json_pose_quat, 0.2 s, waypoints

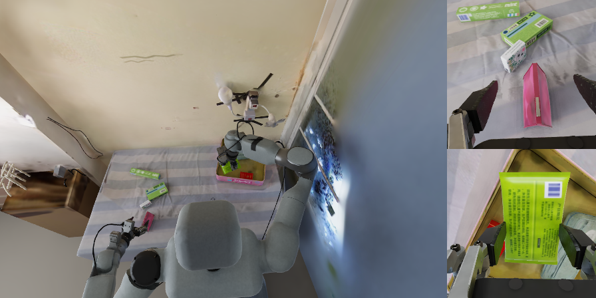R 551 -114 110, 11 1 -99, 95 31 10, 61. L 277 390 101, 74 -20 -65, -26 -97 -1, 82. Camera -108 -35 1357, 53 -3 -85, -8 -100 -1
{"right": {"position": [0.551, -0.114, 0.110], "rotation": [0.042, 0.588, 0.807, 0.034], "gripper": 0.061}, "left": {"position": [0.277, 0.390, 0.101], "rotation": [0.052, 0.899, -0.121, 0.418], "gripper": 0.082}}

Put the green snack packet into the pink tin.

{"right": {"position": [0.555, -0.131, 0.110], "rotation": [0.045, 0.600, 0.798, 0.037], "gripper": 0.020}, "left": {"rotation": [0.052, 0.899, -0.120, 0.417]}}
